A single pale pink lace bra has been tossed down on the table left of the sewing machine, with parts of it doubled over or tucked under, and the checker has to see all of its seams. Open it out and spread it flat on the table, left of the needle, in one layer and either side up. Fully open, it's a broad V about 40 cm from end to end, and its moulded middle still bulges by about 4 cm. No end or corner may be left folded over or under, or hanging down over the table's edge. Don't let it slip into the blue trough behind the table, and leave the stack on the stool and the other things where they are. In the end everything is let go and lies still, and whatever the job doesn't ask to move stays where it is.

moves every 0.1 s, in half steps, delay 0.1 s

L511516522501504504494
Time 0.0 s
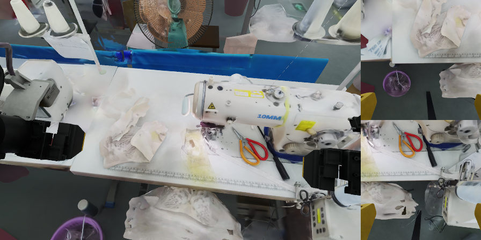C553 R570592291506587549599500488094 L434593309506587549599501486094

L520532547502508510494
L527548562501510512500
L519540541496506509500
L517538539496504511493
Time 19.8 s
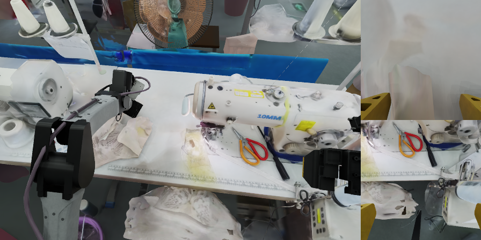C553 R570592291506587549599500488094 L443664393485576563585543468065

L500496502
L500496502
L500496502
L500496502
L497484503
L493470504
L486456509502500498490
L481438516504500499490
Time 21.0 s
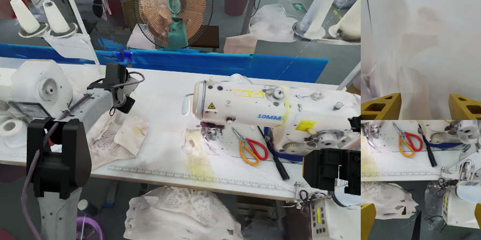C553 R570592291506587549599500488094 L436658393484579559585541469039

L474444530511506494495
L489462523509506496500
L505480515508506498500
L511486512506506499500
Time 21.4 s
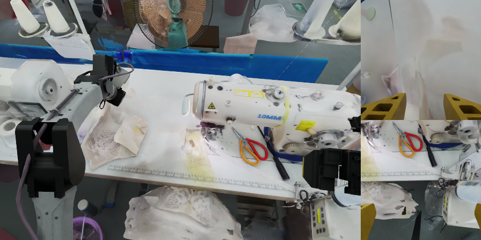C553 R570592291506587549599500488094 L431652395485578561586541470035

L511486512506506499500
L511486512506506499500
L508486510506504499500
L506488509
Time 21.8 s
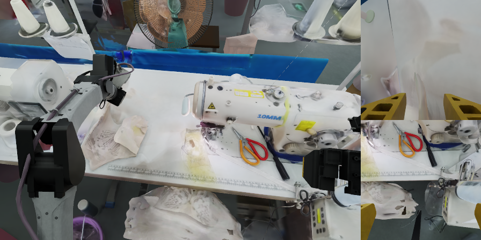C553 R570592291506587549599500488094 L432652396486577562586540469035

L504490507
L501490506
L499492504
L498496502
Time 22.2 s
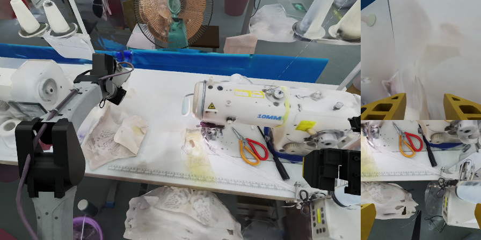C553 R570592291506587549599500488094 L432651397487576563586541469035

hold
hold
hold
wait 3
L504502499506500499492
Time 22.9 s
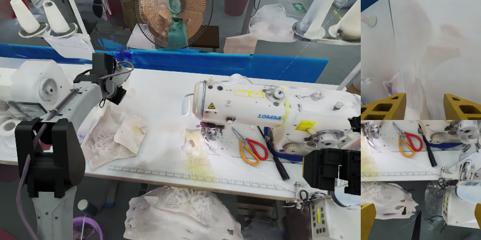C553 R570592291506587549599500488094 L432651397487576564586541469035

L506502501514502497492
L508514490511502496489
L512512479511502496492
L510492481513502495488
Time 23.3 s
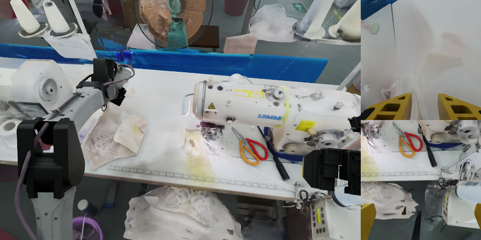C553 R570592291506587549599500488094 L433654400488569571586543472020

L510482481511500496491
L511478483507500496491
L509480484501500496494
L511484483497500486490
